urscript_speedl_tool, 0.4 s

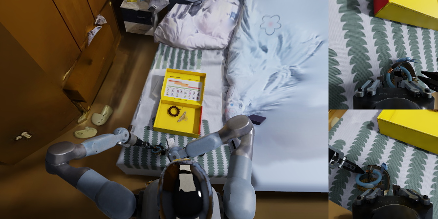R -27 1210 366, -25 90 36, 94 14 30, 19. L -118 1231 388, 57 82 -1, 81 -56 -20, 24. Camera 1267, -2 87 50, 100 2 0

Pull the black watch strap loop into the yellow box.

speedl(in_tool([-0.001, -0.001, 0.037, 0.06, -0.02, 0.05]), a=5) # right
rq_move(212) # right
speedl(in_tool([0.000, -0.001, 0.026, 0.00, 0.00, 0.00]), a=5) # left
rq_move(199) # left
